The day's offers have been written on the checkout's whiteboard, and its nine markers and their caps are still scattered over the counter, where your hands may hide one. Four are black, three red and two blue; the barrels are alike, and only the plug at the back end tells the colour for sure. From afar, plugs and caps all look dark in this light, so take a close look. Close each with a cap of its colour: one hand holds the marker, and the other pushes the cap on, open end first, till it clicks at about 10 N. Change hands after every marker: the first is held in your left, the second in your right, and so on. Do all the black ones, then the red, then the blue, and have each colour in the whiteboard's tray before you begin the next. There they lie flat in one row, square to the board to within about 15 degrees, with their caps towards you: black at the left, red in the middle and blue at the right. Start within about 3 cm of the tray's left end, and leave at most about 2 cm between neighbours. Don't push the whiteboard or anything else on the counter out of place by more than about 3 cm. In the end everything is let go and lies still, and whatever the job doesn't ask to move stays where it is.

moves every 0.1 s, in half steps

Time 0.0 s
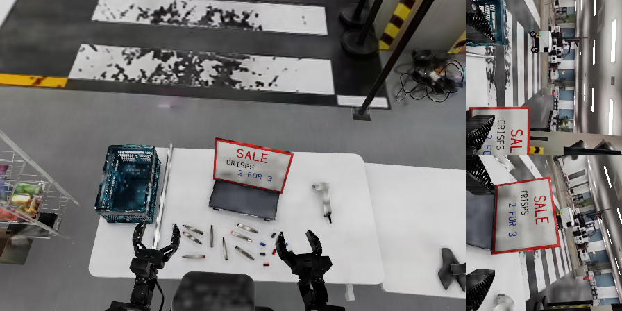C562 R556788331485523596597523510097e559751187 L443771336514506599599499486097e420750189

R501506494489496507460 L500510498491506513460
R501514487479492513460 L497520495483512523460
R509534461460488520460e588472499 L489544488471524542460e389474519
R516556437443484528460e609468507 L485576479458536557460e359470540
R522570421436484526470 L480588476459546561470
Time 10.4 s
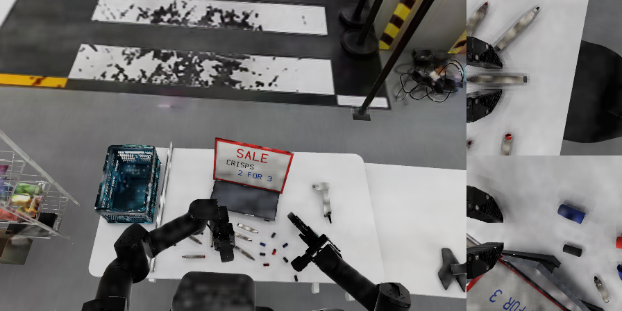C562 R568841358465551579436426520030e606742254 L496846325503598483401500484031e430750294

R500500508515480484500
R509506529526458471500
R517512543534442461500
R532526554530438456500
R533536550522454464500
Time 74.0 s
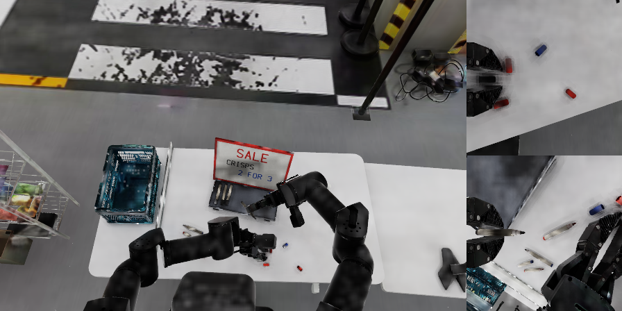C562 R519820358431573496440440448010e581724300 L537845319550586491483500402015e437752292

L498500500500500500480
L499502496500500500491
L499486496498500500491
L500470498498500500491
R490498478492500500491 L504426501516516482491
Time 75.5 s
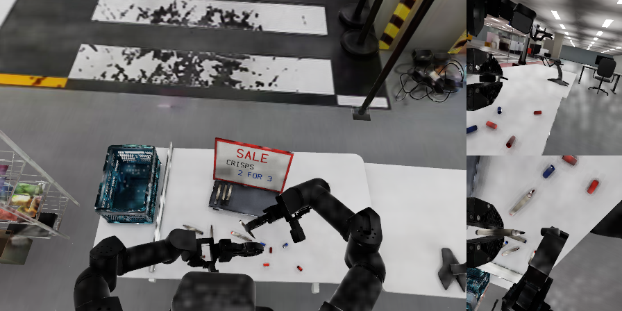C562 R518818338431571482439431461010e589723295 L531816318598519508484595474010e408751286

L482506527511500493491
L492498518
L500496508
L502494501
L502494501
L502496501
L502496501
L502496501
L502496501
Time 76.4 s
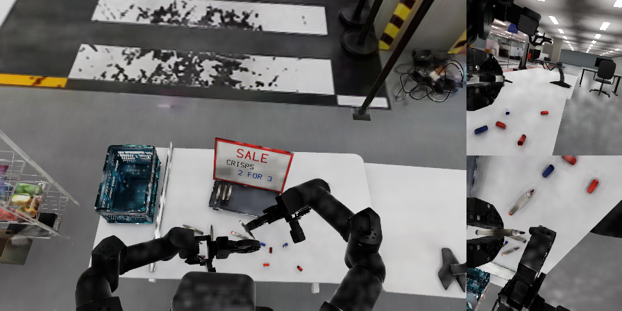C562 R518818338431571482439431462010e589723295 L529817321598517509486596478010e409751287

hold
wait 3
L498498500
L497496503
L492498508
L489500513
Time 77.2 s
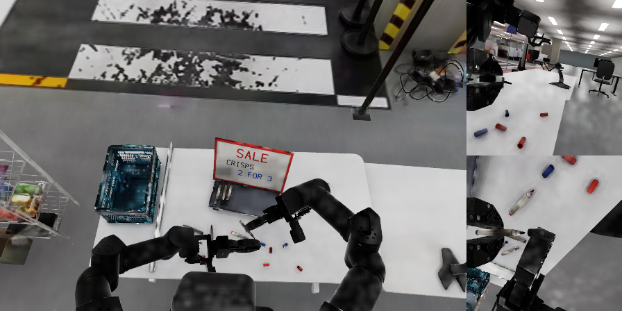C562 R518818338431571482439431462010e589723295 L529816321598516508486597478010e409751287

L484504520
L479506526
L474506535
L470506538
L475506535
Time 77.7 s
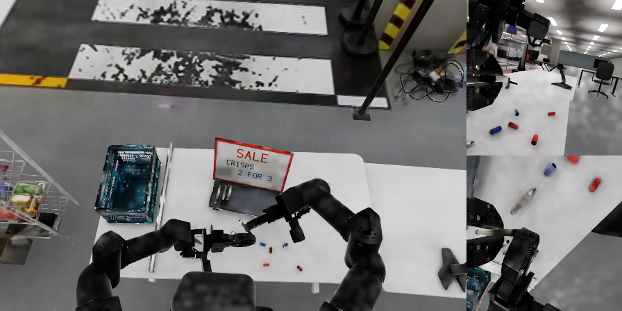C562 R517817338431570483439431461010e589723295 L525816327599516507486596477010e411750289

R501502498 L478508530
R503504495 L480508527500494502491
R505504495 L483508525501494504491
R504504493 L485508522501494504491
R504504493 L485508522503494503491
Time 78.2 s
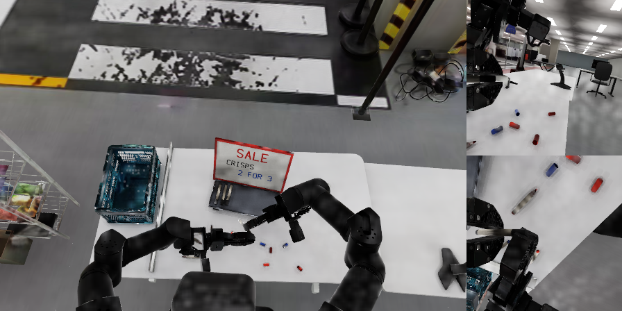C562 R517817339431570483439431461010e589723295 L524816327599516506486596477010e412749290

R504502493 L484506520502494501491
R504502493 L484506520500494502491
R504504493 L484508520500494502491
R504504493 L484508520501494504491
R504504493 L484508520501494504491
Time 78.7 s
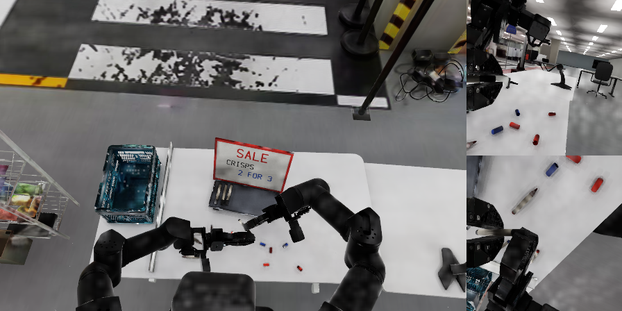C562 R517817339431570483439431461010e589723295 L524816327599516507486596477010e411749290

R504504493 L484508520
R506504492 L484508520
R506504492 L486508520
R504504493 L484508520
R504504493496500499507 L496506507502496501521
R506504492 L506504492502496501521
R504502493 L491500490500496502517
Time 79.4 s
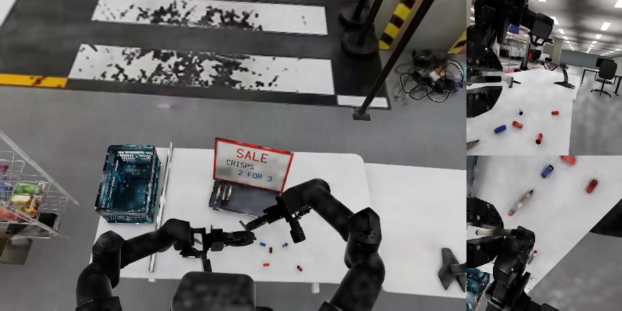C562 R518818338431570482439431462010e589723295 L524816327598516509486596478025e408749289

L476494487498500500507
R496498507503506495500 L438492500492496516500
R495498514503512489500 L416484500485492532500
R485498541505526478500 L399482508477486549500
R477502567509536469500 L403488507471482560500
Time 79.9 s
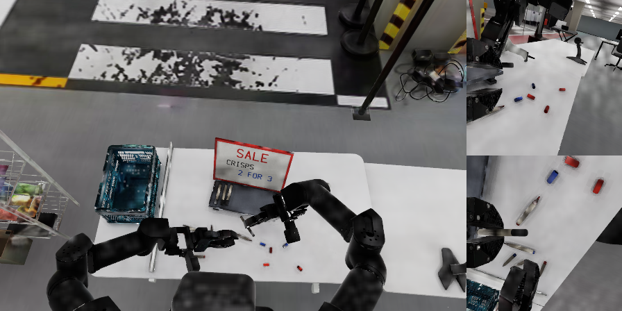C562 R517819344440580494424442470010e588724295 L504817328587547512460583461029e390740284

R465502595514544466500 L404498511472478564500
R459506611518550463500 L406506512474476564500e458464481
R453518622522558462500 L407518514476472563500e484484494
R449528628526562463500 L410524518479468565500
R455554593526554471500 L415534514483468566500
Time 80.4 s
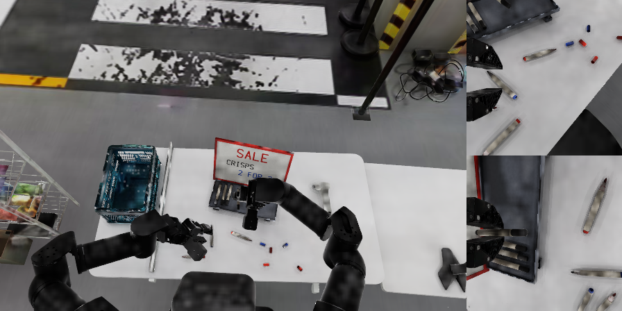C562 R510823372476592530404474504010e577731298 L479823332544589513436540434029e382732282

R466574566525546477500e398570494 L422540517487466565500
R490570525511526487500 L432554510488466561500
R491550498500508498500 L441564512493468557500
R508524506 L461556507496478542500e579536528
R502518501 L478544501498486527500e559530513
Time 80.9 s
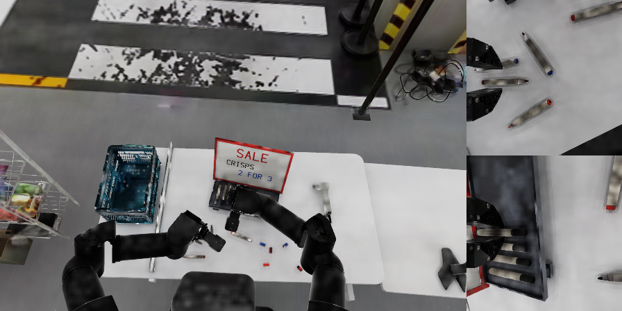C562 R506836380493590543404482521010e562740297 L463835336489599510446502416029e402739294

R499508502 L485526499499492513500
L491512498
L492504500
L493502498
L493502498
